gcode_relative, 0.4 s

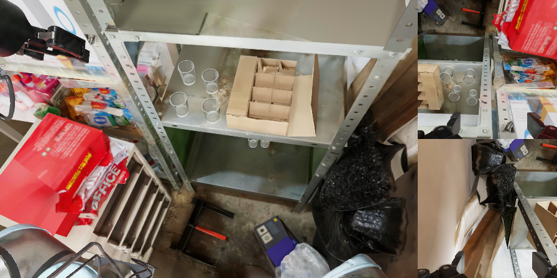R 376 -370 425, 50 0 -87, 0 100 0, 87. L 377 364 418, 47 0 -88, -2 100 -1, 87. Camera 72 -1 751, 46 19 -87, 20 -97 -11

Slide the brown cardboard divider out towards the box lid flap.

T1 G91 G1 X0.0 Y0.0 Z0.0 A0.0 B0.0 C0.0 S87.6
T2 G91 G1 X6.7 Y-12.6 Z-10.9 A0.1 B-0.5 C0.0 S47.6
